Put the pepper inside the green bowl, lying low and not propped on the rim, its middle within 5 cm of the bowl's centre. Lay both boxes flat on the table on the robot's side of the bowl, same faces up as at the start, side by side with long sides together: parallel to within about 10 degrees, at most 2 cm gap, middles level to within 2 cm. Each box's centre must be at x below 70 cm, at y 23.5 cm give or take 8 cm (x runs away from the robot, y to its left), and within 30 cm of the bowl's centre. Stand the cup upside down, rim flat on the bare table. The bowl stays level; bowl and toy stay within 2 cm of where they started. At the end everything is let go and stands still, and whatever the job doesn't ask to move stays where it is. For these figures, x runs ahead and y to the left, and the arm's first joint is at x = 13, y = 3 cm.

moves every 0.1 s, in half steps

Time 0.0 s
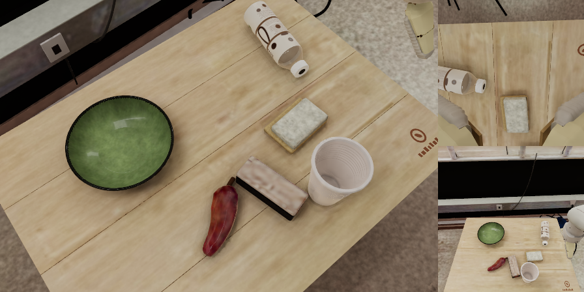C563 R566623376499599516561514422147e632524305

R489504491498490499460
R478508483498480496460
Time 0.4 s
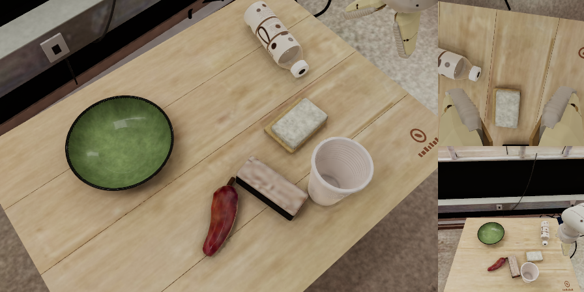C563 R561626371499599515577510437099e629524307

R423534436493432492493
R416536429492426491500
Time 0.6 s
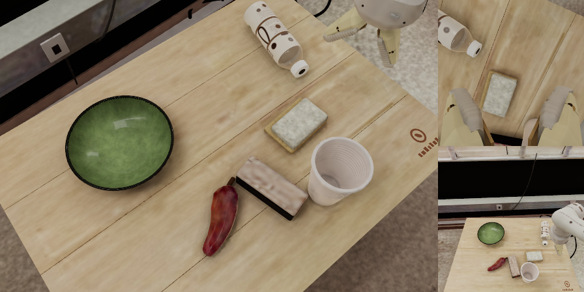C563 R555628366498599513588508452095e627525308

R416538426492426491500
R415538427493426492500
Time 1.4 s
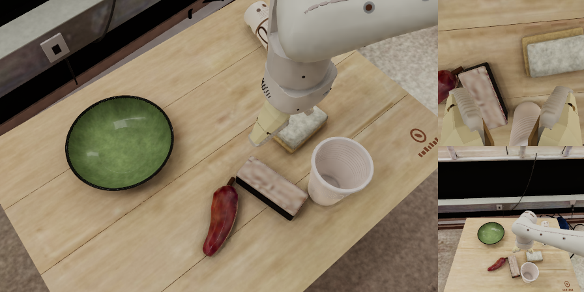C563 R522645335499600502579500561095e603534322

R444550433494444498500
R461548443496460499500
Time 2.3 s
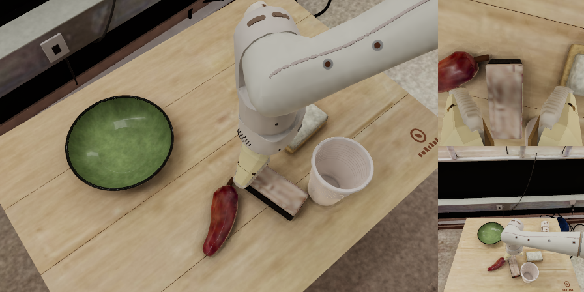C563 R515656326500600499563501578095e595540327

R519516476
R527534465
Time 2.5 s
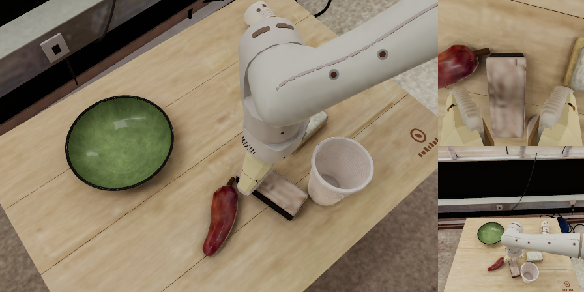C563 R517658323500600500563500578095e595540327

R528548461
R520554475
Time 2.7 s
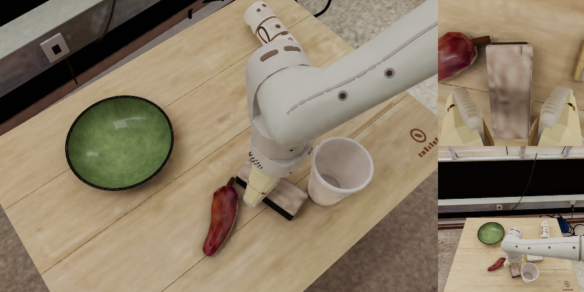C563 R520663320500600500563500578095e595542328

R507552491
R502542497
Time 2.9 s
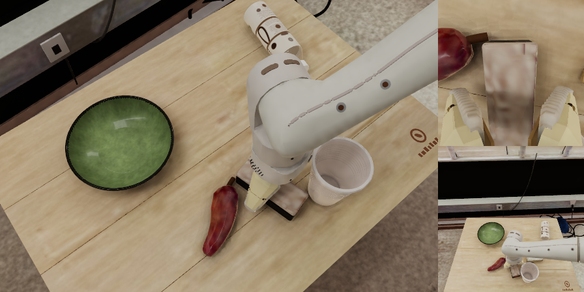C563 R520667319500600500563500578095e595544329

R501530496
R501514498499500502460
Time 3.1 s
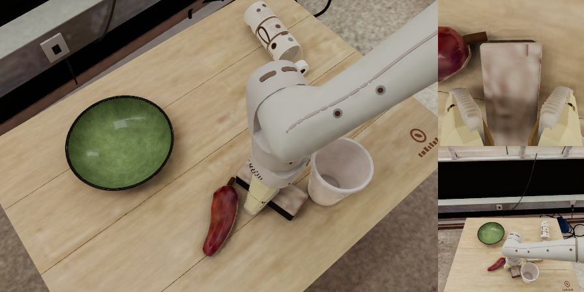C563 R520671319500600499563501578088e594546331

R500506500499500502460
R502502501500500500460
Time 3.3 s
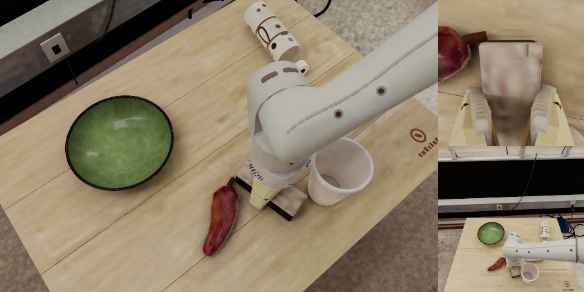C563 R520671319499600499563501578062e594546331

R500500500500500500460
R500500500500500500460
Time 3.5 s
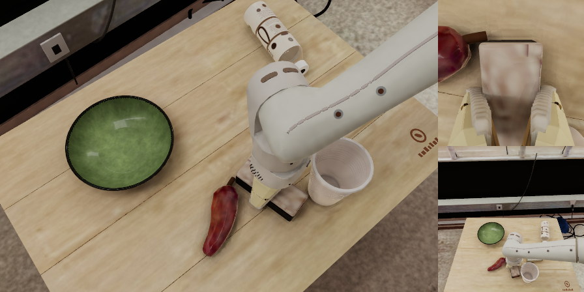C563 R520671319499600499563501578062e594546331

R500500500500500500460
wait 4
R502486501
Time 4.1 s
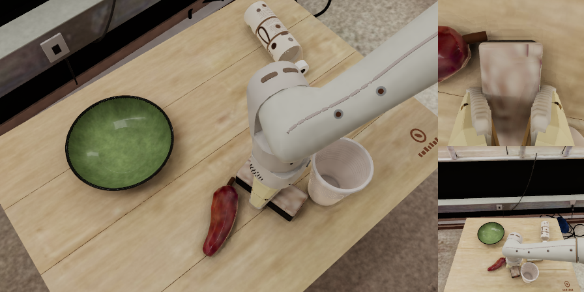C563 R520671319499600499562501578062e594546330

R502472501
R493442499
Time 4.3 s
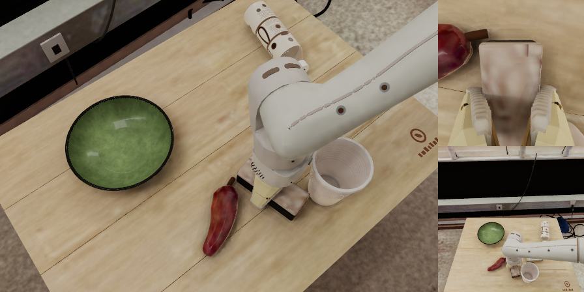C563 R521668318500600498562501578062e595544329

R484424495
R446428478502504501490
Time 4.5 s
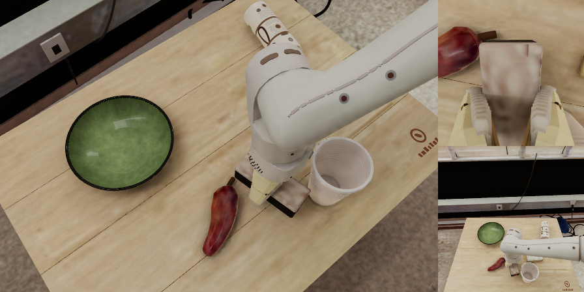C563 R520662318500600498563501578062e596541328

R417442460502508501490
R390466439499508502490
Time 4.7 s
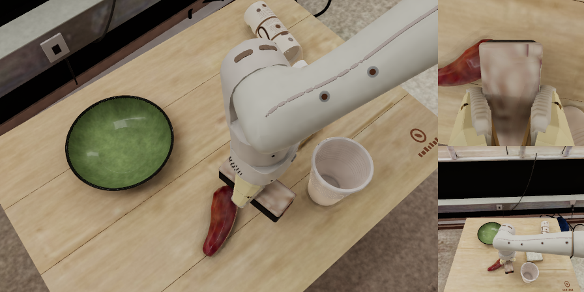C563 R509655313500600499567501574062e588540327

R384484434500508500490
R382502430500508500490
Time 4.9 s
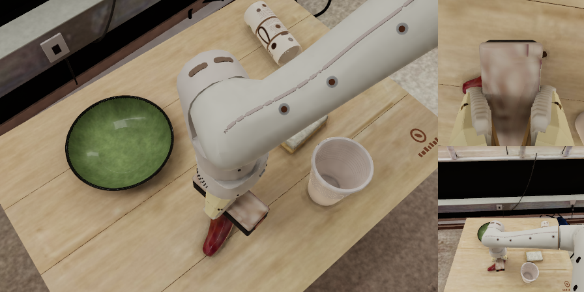C563 R498654307499600499570501572062e577542328

R384510431500508500490
R387520434498508499490
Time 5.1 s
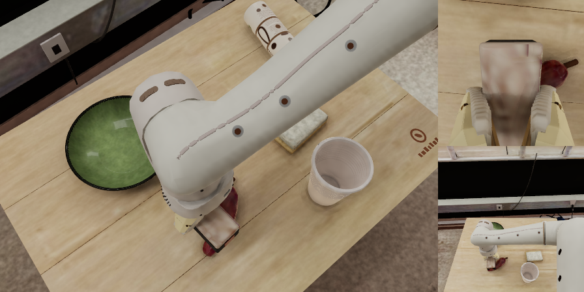C563 R486655301499600499573501569062e564545327

R385526432498506499490
R393534436500506500490
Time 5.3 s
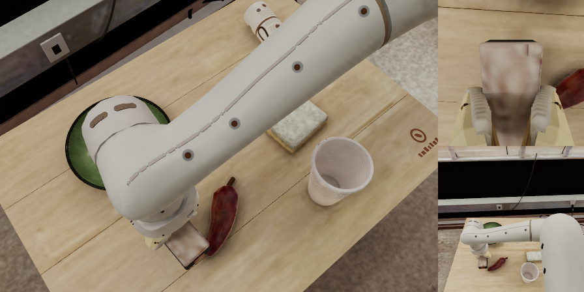C563 R474658294499600499575501566062e552549326

R400538436500508500490
R432540454
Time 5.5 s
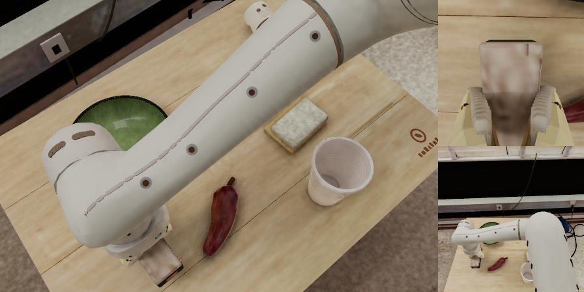C563 R467661290499600499577501564062e544552325

R458542469
R483536489
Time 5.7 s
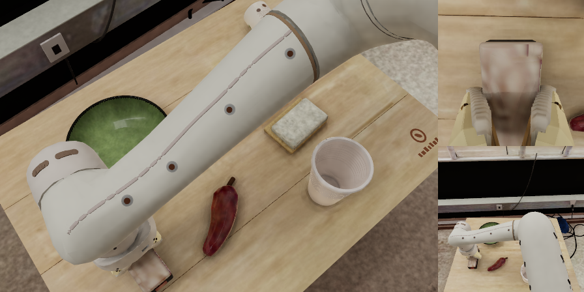C563 R462665287499600499577501564062e538555323

R494530495
R499526502
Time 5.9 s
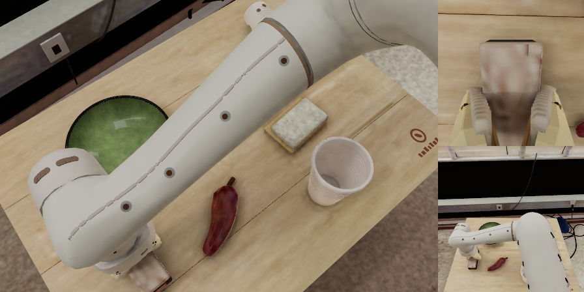C563 R462668286499600499577501564062e536557323

R500524500
R500514500500502500515
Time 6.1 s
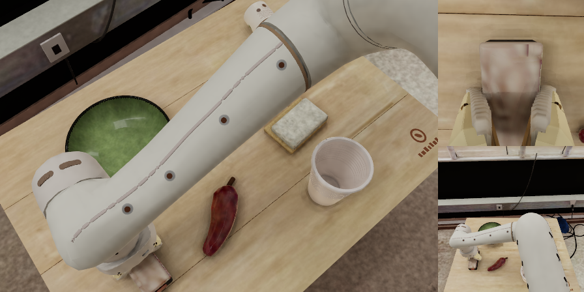C563 R462670287499600499577501564062e536559324

R500504500500502500515
R500500500500500500512
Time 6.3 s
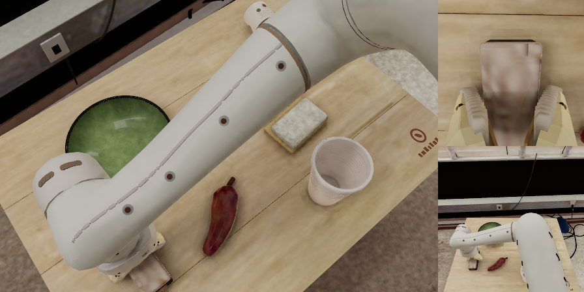C563 R462671287499600499577501564075e536559324

hold
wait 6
R498484499
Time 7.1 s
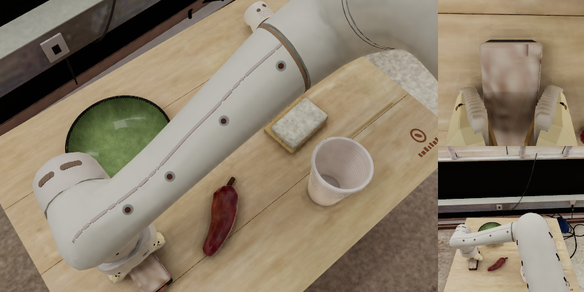C563 R462671287499600499577501564075e536559324

R500466500
R505444504500504500500
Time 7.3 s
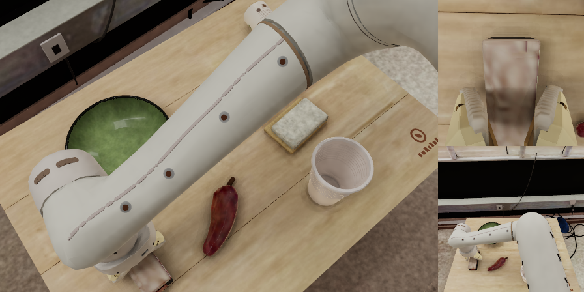C563 R462668286500600499577501564075e536557323

R511432509500510500500
R543438529502532501525
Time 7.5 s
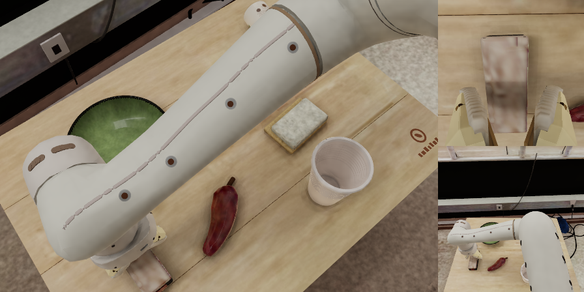C563 R463662287500600499579501561075e539554323

R574448545502550501525
R597464561502560501513
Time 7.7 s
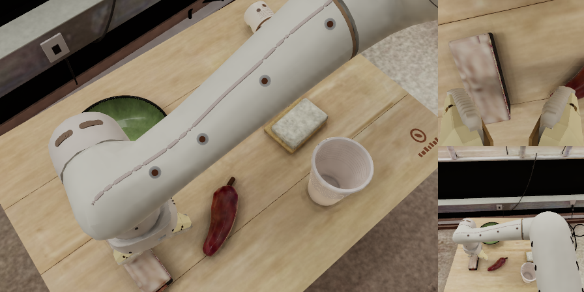C563 R473656292500600499591500541099e550549325

R603474563500566503500
R604488565500566500500
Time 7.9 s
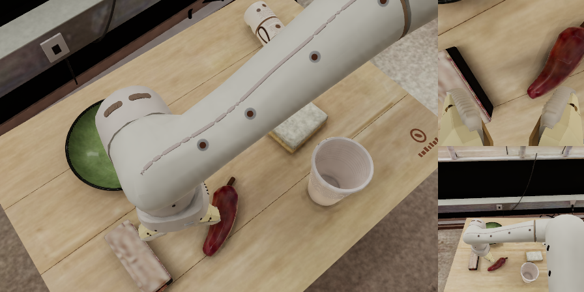C563 R483655298499600499598501518100e562545327

R604496565500564500500
R583512550502550501500
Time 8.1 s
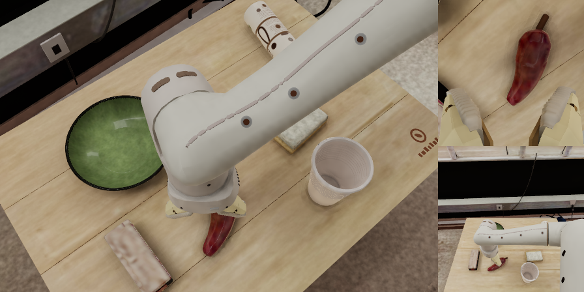C563 R492655304499600499600501496100e572543328

R563522540502538501500
R531532519500520500500
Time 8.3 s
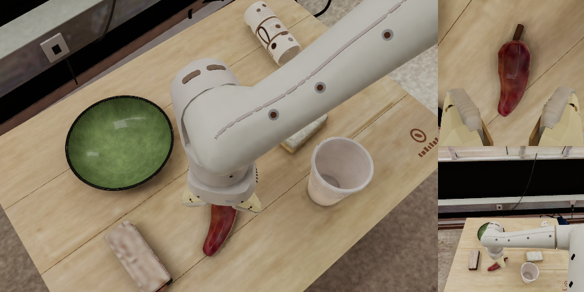C563 R497658307499600500599501485100e577543329

R513538510500506500500
R503524500
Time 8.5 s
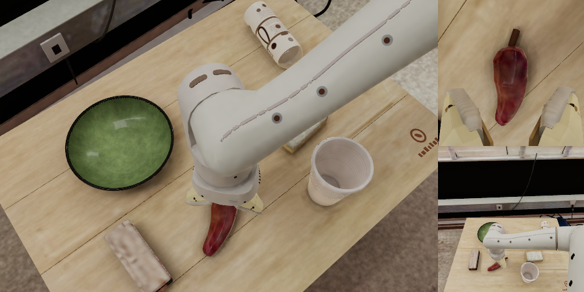C563 R498661307498600500599502484100e577545330

R503508500
hold
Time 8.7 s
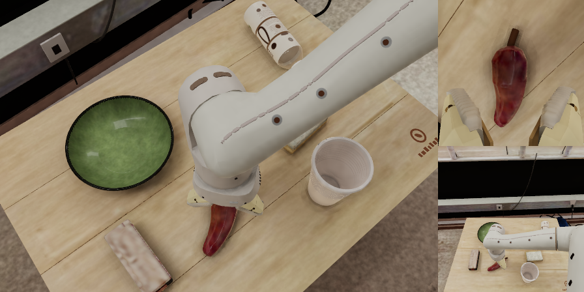C563 R498661307498600500599501484100e577545330

hold
R501512498
R501524498
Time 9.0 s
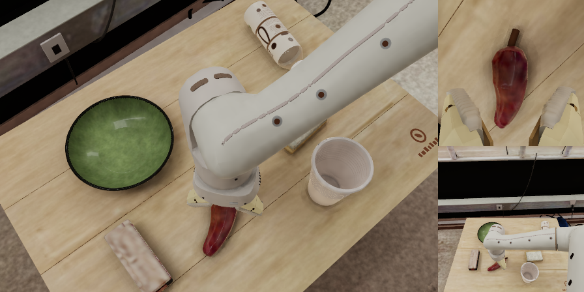C563 R498663307498600500599502484100e577546330

R502542497
R501554498
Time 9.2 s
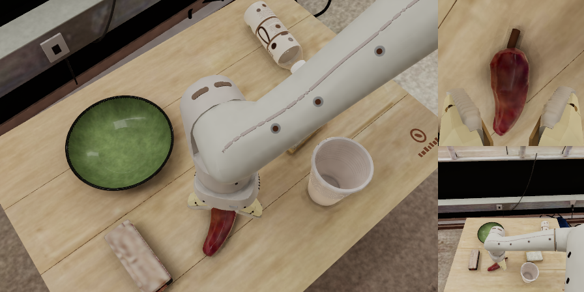C563 R498667307498600500599502484100e576548331

R502546497
R502532497
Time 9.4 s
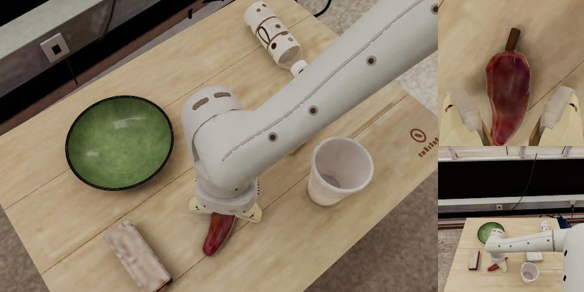C563 R498671307498600500599502484100e574551332

R501514498498500499460
R501506498500500497460
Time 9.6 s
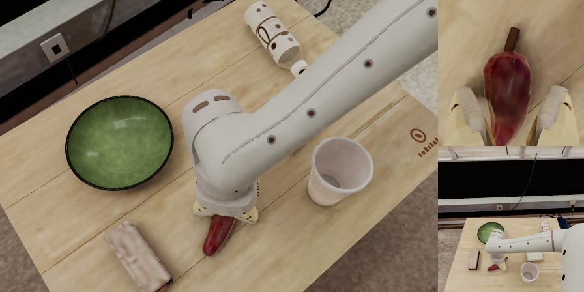C563 R498673307499600500599501484076e574551333

R500502500500500500460
R498502499500500500460
